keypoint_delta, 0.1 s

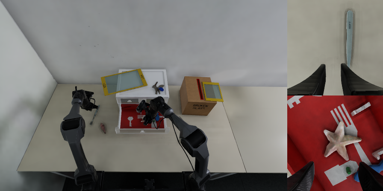R 49 898 440, -15 99 8, 51 1 86, 57. L -383 980 552, -3 99 11, 98 5 -19, 19. Camera 1055, 1 82 57, 100 -2 0

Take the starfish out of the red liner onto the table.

R500500500497500495502500503 L524506507515498488506502492
